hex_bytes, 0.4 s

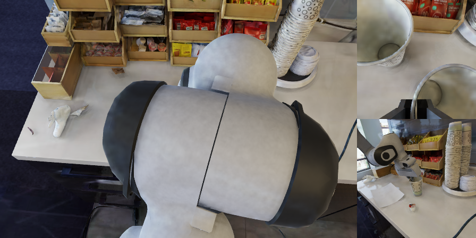R 163 701 498, 14 96 25, 99 -12 -9, 2. Camera 804, 0 87 49, 100 0 0

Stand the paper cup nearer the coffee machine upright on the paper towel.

8548246D6800800800F3F
